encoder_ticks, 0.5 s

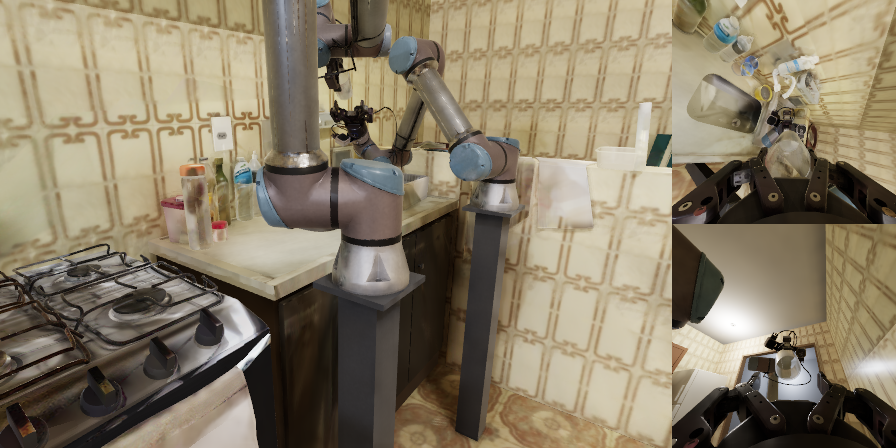R joints 79 -50 117 166 46 -222, 446 -148 557, -29 76 57, 93 36 0, 87. L joints 35 -97 113 -160 -100 -262, 410 -53 624, 30 -76 -58, 22 -54 82, 65. Camera -404 1016 546, 59 -76 -28, -79 -61 0
2949,1481,3378,3941,2573,-479,87,2444,940,3332,230,908,-934,65

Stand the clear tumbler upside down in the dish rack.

3002,1416,3394,4017,2557,-526,79,2444,940,3332,231,908,-934,25
